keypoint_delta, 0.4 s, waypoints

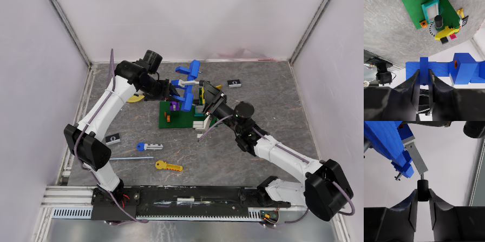R 66 641 490, -73 -4 68, -21 -93 -28, 20. L -48 702 486, 40 89 23, 21 -33 92, 12. Camera 962, -3 88 48, 100 3 0

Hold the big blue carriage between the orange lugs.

R484511509494484493502521504 L507496495499503491504496513
